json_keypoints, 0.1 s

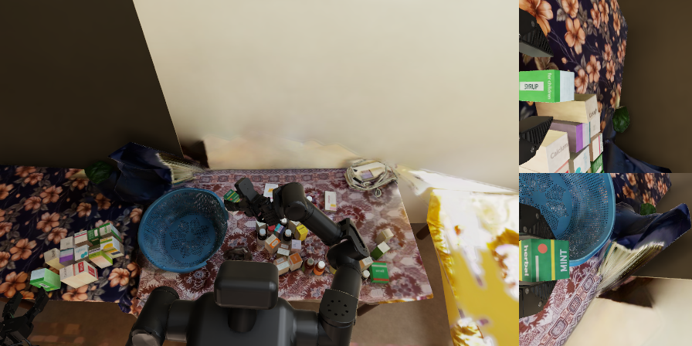R 473 96 258, 47 61 -64, 79 -61 0, 43. L 102 800 138, 88 29 -38, 31 -95 0, 73. Camera -114 -42 1305, 57 3 -82, 6 -100 1
{"right": {"points": [417.0, 22.3, 334.4, 448.5, 115.0, 258.3, 498.1, 76.8, 258.1]}, "left": {"points": [-4.0, 765.0, 183.5, 116.0, 755.6, 138.1, 87.3, 843.6, 138.6]}}

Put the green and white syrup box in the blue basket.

{"right": {"points": [418.3, 54.7, 336.1, 460.6, 137.3, 259.2, 477.3, 126.3, 259.3]}, "left": {"points": [-4.1, 765.0, 183.4, 116.1, 755.3, 138.2, 87.2, 843.9, 138.5]}}
